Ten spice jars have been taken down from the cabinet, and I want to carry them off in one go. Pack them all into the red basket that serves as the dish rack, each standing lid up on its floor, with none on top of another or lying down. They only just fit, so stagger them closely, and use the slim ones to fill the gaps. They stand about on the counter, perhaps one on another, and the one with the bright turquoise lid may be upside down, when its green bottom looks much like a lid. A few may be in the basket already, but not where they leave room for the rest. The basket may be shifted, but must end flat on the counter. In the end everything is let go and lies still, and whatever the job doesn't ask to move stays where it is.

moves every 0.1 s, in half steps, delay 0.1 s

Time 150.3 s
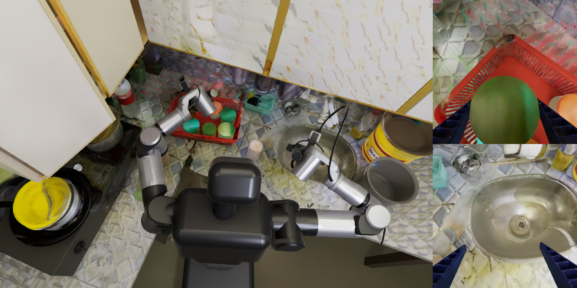C562 R609766384530573561590500456103e634720300 L464772453463576554584502555088e446722370

L445470519517466511490e536486502
L459472512514476509490e524490501
L474482507508486506490e516494499
L492492502502494502490e508498500
hold
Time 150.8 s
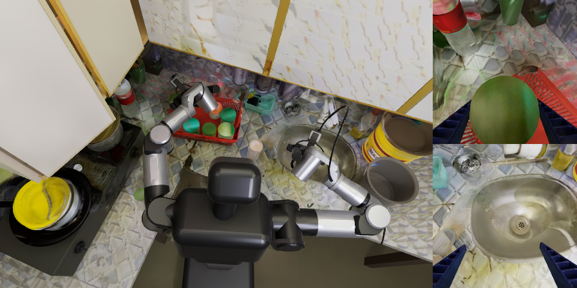C562 R609766384530573561590500456103e634720300 L453767457445566551568500573088e453719370

hold
hold
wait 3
L502512498
L502524494
L502524494
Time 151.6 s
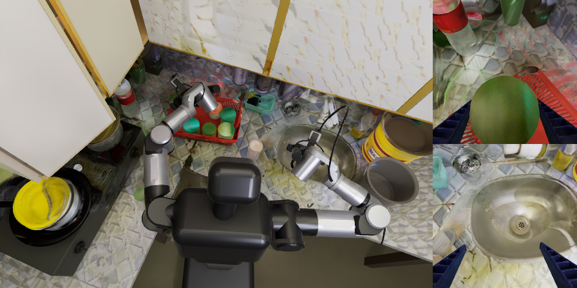C562 R609766384530573561590500456103e634720300 L454769456445566551568500573088e453720370

L498524498
L496528500
L498532498
L500532498
L502532500
